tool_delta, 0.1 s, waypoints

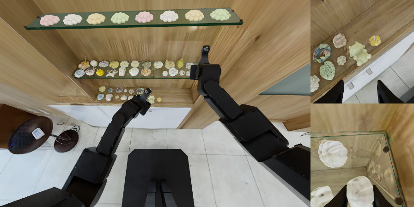R 226 381 402, 17 68 72, 99 -11 -13, 30. L -57 512 295, 31 70 64, 78 20 -59, 41. Base. Camera 716, 0 87 49, 100 0 0

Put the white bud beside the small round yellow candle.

R499505497499501500492 L501501501500500500501 B500500500
